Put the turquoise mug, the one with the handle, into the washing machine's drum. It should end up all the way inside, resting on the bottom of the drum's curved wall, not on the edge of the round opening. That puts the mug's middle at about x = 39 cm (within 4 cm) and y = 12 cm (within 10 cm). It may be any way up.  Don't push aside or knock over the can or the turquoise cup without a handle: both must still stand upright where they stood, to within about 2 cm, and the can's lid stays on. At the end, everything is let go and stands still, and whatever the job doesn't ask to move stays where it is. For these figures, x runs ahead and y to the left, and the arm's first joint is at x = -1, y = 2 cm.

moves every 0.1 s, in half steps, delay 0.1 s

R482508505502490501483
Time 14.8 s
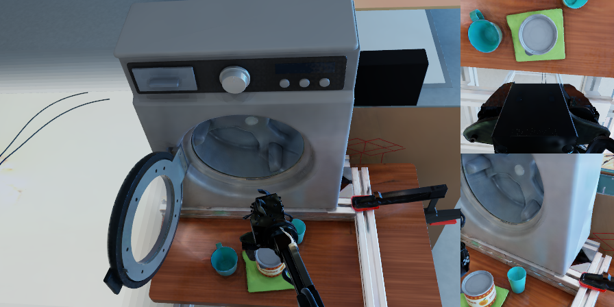C552 R500694341496600501400496501050

R463520509506480501483
R444530516510472502491
R429538520512468503500
R421548518514468504500
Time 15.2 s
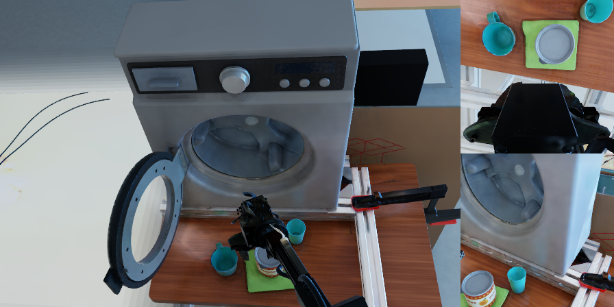C552 R490698344493600506401494485034

R417552521517470506500
R425556518515474505500
R433558515514480504500
R448550511510486502500
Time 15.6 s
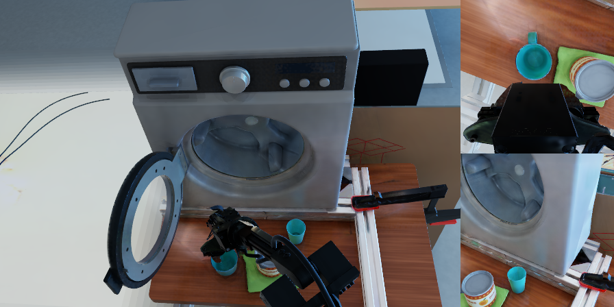C552 R476709349487598516405493469034

R463544505507488503500
R477534502505492503500
R487524500
R492514498
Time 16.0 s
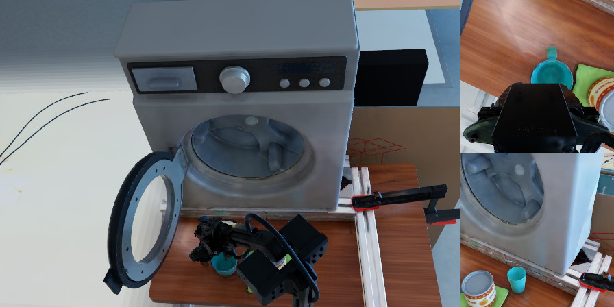C552 R471715351485597518407493465034

R496506498
R496502500
R496502500
R496502500
R496502500
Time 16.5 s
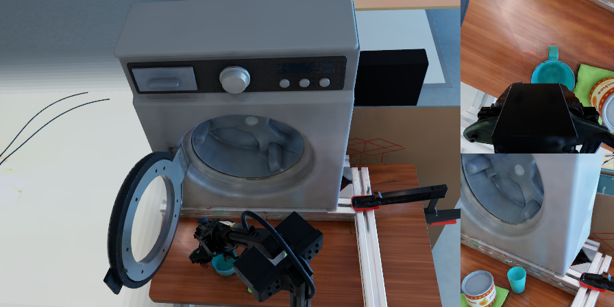C552 R470715351485597519407493464034

R496504498
hold
hold
hold
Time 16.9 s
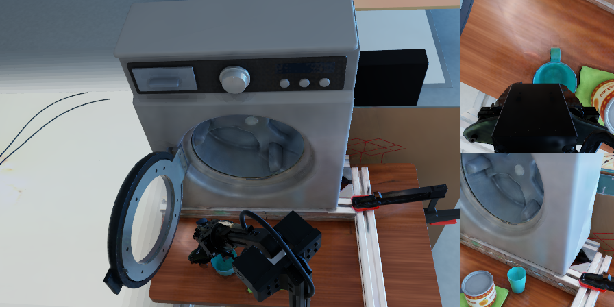C552 R470716351485597519407493464034

hold
R498516499
R496528498500498500500
R500526496
R499520497
R500522500
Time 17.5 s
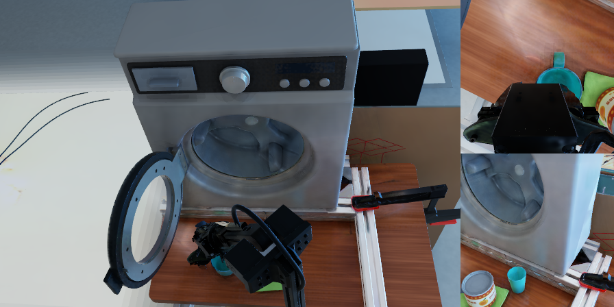C552 R468720352484597520407492463034

R501522498
R501518498
R501514498
R501514498
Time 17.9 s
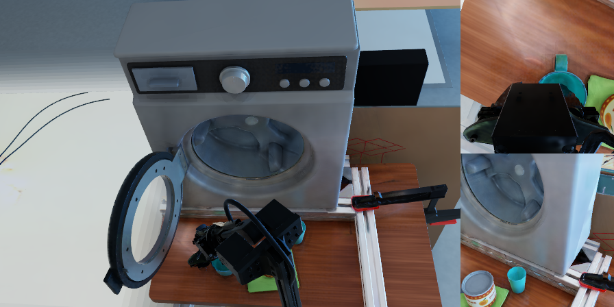C552 R468723352484597520407492463034

R501516498
R501514498
R504508497498500499467
R501502498500500500467
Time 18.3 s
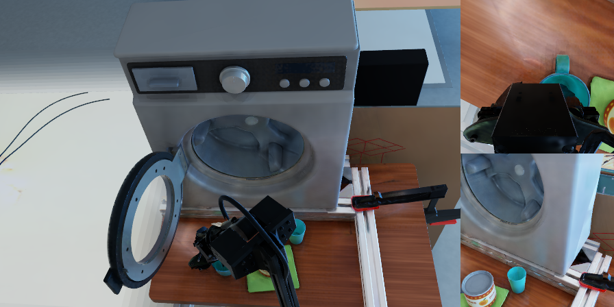C552 R468725352484597520407492463019

R501500498500500500481
R501502498500500500493
R504502497500500500493
R501500498500500500493
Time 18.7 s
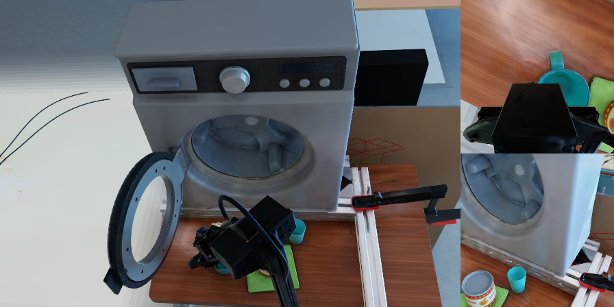C552 R468725352484596521407492463008

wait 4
R504502497
hold
R503486499
R502470501
R508444506501496498494
R514422513503492499494
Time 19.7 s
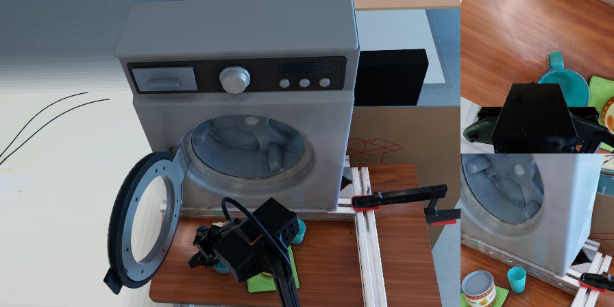C552 R469721351485597519408493462007

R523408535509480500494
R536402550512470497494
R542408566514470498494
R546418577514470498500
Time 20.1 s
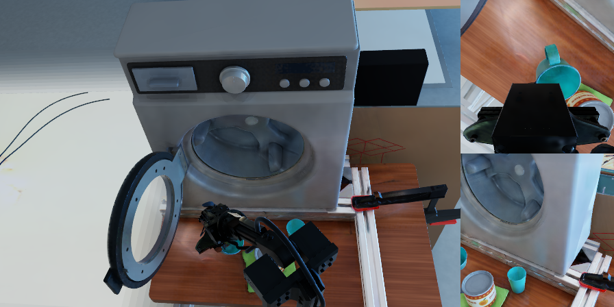C552 R476705358486597521420502440000

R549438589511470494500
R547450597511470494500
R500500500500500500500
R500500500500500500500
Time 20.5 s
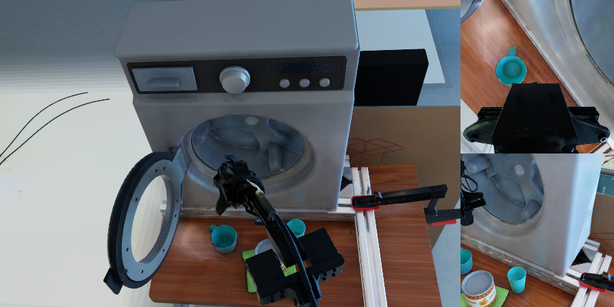C552 R484696371486596525427507432000

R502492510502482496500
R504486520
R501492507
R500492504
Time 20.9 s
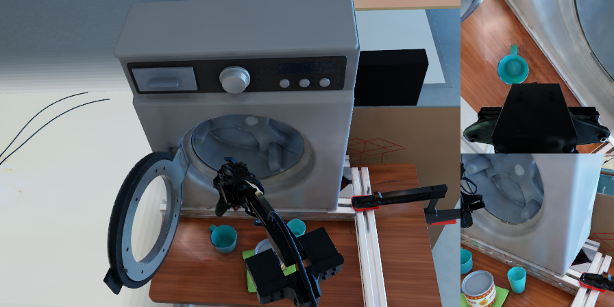C552 R483696371485596525434509425000

R500492504
R488504497501500503533
R477516487501498503533
R464534477498500504523
R455548468498502504505
R456558466496502503500
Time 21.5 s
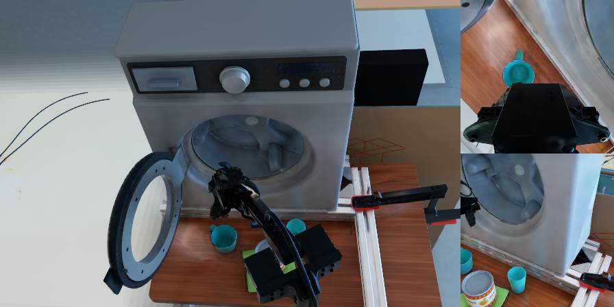C552 R477701369483595526432508427032

R462560469496504503500
R472554476497504501500
R482546481498502499500
R490532489
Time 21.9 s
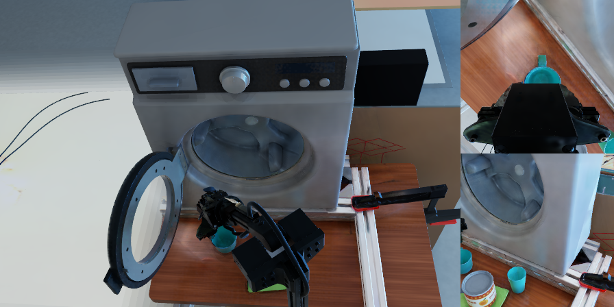C552 R471711365482595526428505430032

R495524491500500500500
R498512495
R501506494
hold
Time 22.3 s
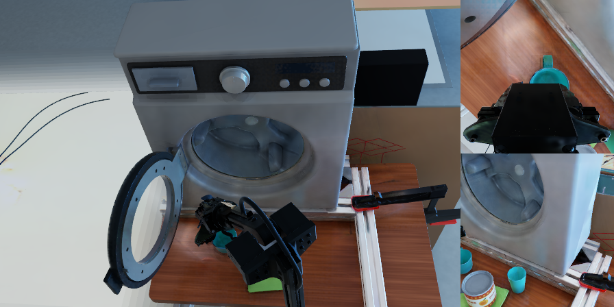C552 R470714364482595526428505431032

R502502496
R499514493
R499526488499498497500
R499534488
R499534493
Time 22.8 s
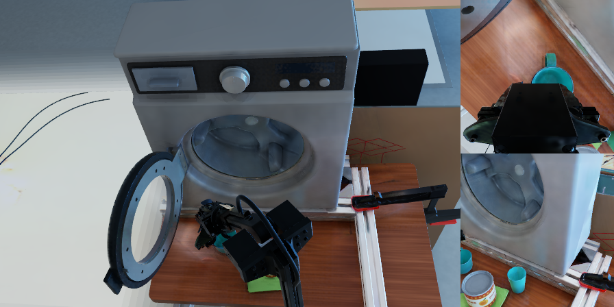C552 R470717363482595525428505431032

R500528496497498496500
R500524496
R498518499
R497516501
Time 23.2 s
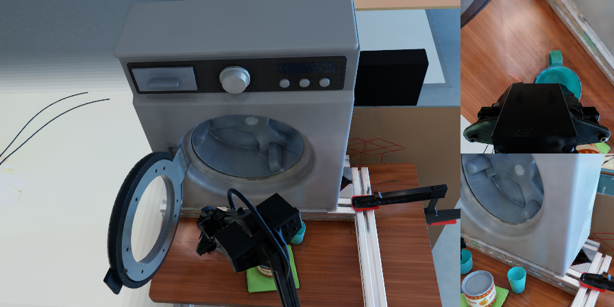C552 R470722363484596524429505430032

R497514501
R500510500
R499510502
R498512504
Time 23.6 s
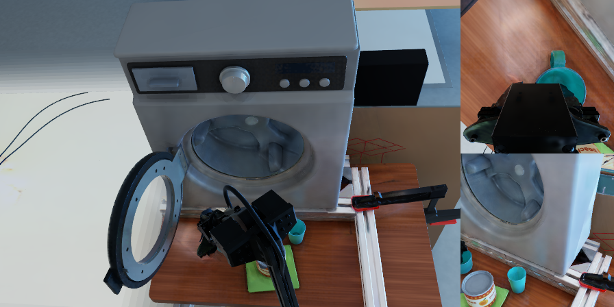C552 R470725363484596524429506430032

R499508502500500500467
R497502501502500501467
R497500501502500501482
R499500502500500500494
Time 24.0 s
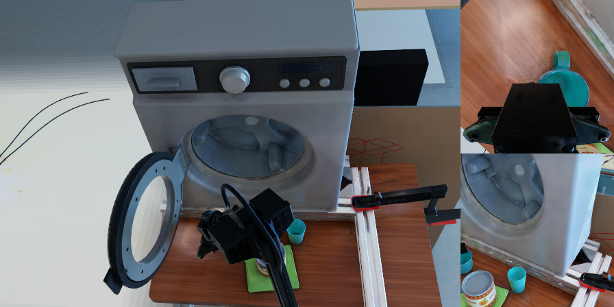C552 R470726363484596524429506430007

R500500500500500500494
R498500499500498500494
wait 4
R500486500
R500470500
R504446502
R507426503503494499494
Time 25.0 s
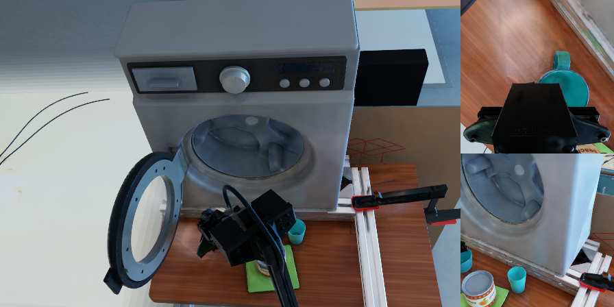C552 R470722362485596523429506430007

R517408510504488500494
R523398517504484500494
R537400530506490501494
R548408540507494499494
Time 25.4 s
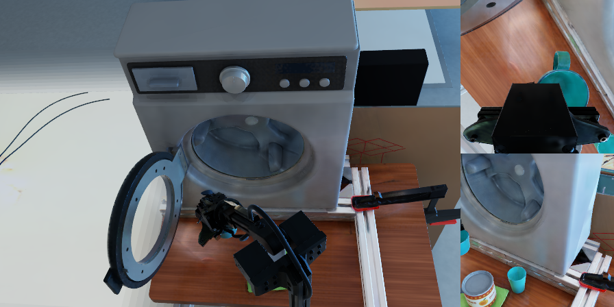C552 R474704364485596523440509421007

R555432561504498500494
R558450580504500500494
R548478586503500499494
R534498584503500499494
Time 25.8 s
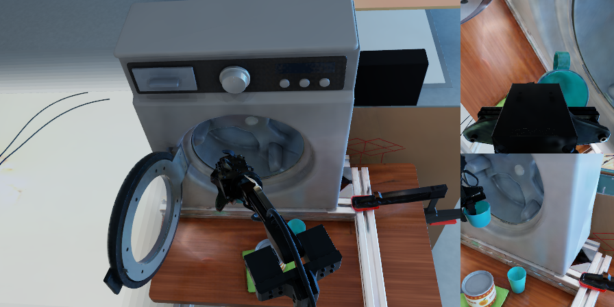C552 R485693378485595527443514419007

R521508569
R510510555
R505506537497504501494
R504504524
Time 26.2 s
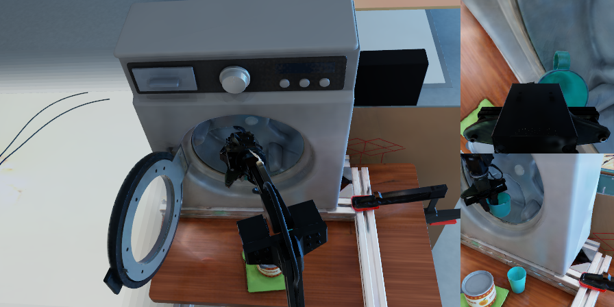C552 R487695390486595527443515419007

R503498512
R503496504
R503496499
R504496502
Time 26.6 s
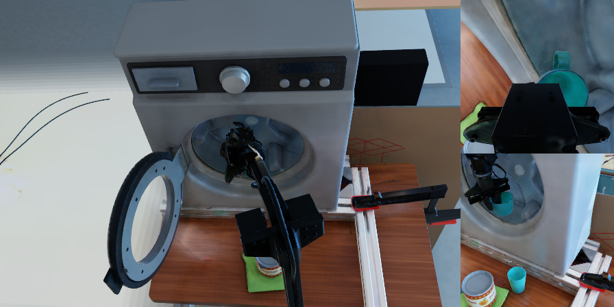C552 R487696391486595527443515419007

R504496502
R503496499
R502498501
hold
hold
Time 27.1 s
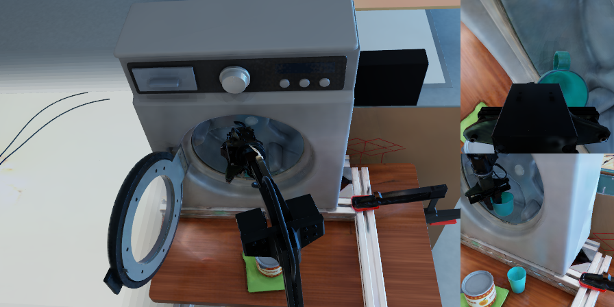C552 R487695391486595527442514420007

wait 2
R499500506
R501502512500502500494
R503504512
R502506510
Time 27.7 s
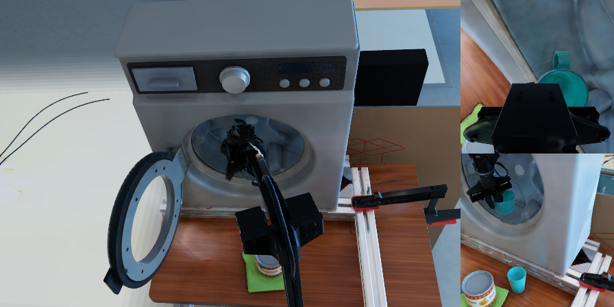C552 R487695393486595527442515420007

R503506512
R503506512
R502508510500502500494
R501512512
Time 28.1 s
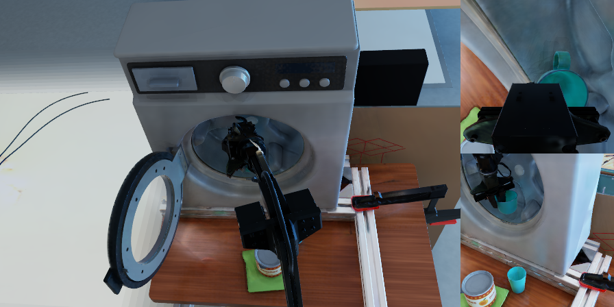C552 R488696395486595527441514420007

R501510512
R502510510
R503512508
R500510504
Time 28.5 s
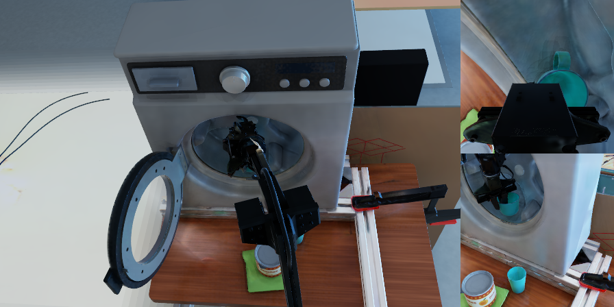C552 R488699396487596526441513420007

R500512504
R500512504500502500494
R498514504
R498518504
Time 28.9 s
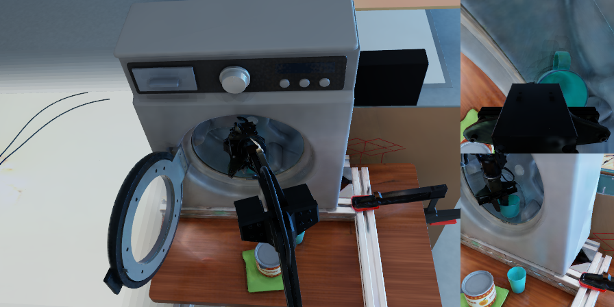C552 R488699397487596525441513420007

R501516503
R500514500
R500500500
hold
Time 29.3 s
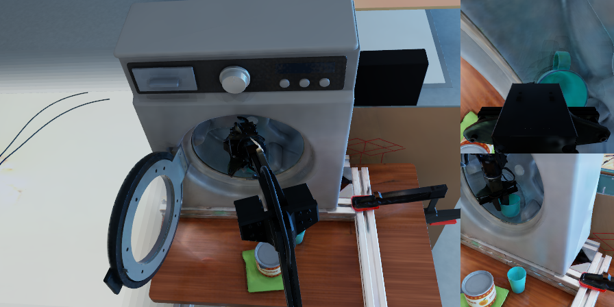C552 R488699398487595527441514421007

R500506500
R500506500
R500504500
R502504501500500500524
R502504501500500500524
R504504502500502500517
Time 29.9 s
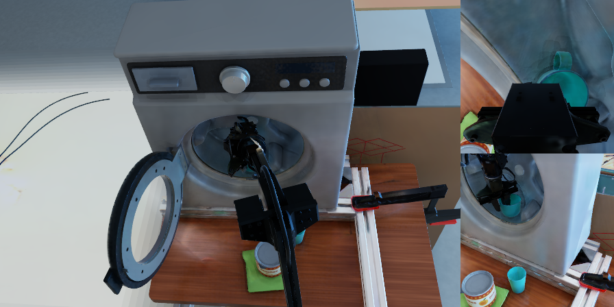C552 R488700398487596526440513421027

R506498505
R504486506510502502500
R502478505518502504500
R501472503524502505500
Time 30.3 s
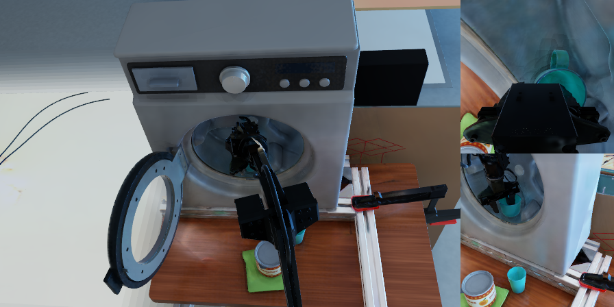C552 R489699399486594531439516422029

R501466498526502506500
R500464496524500505500
R501462494520500505500
R509468467512500503521
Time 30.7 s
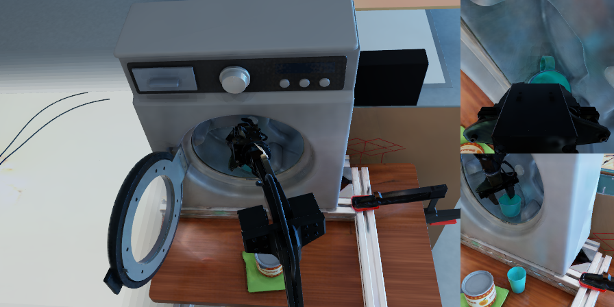C552 R489692399483587546437526427029

R512476442504500500521
R521486417503500499511
R522490405
R521496408
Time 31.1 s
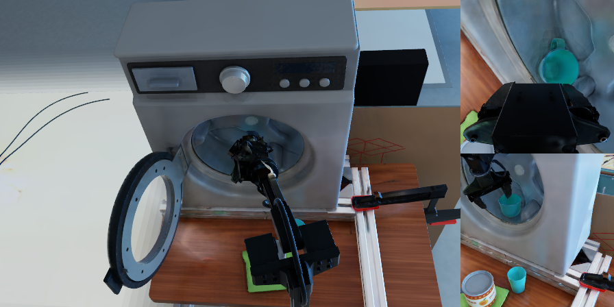C552 R492689384483587547437527427049

R518496423
R513498444
R510498460
R505500480
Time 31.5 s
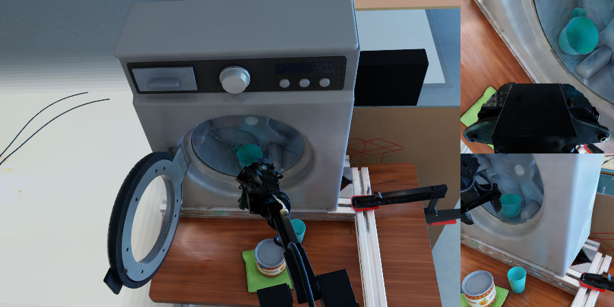C552 R494689372483586548437527427049

R502500492
hold
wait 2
R502502496
hold
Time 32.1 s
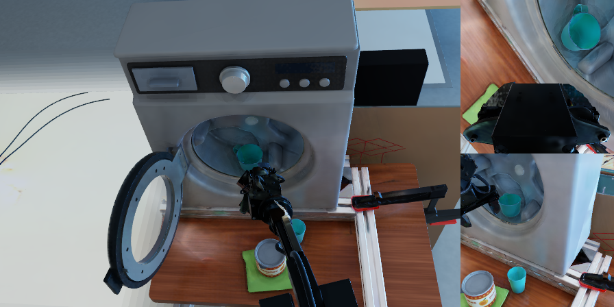C552 R495689371483586548437528427049

hold
hold
hold
hold
